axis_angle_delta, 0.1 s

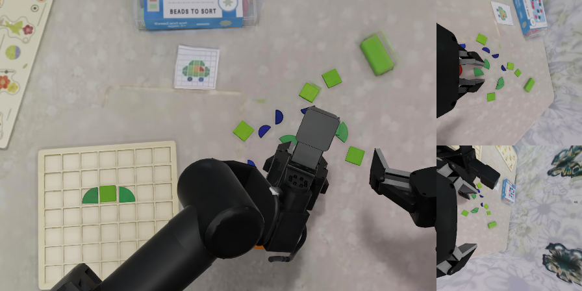R 358 -222 225, 80 14 -58, 17 -99 -1, 107. L 376 -96 43, 53 -21 -82, -37 -93 0, 35. Camera 154 34 1085, 22 0 -97, 1 -100 0

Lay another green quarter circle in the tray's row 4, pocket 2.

left position: 0.0 0.0 -0.8; gripper: 3.6
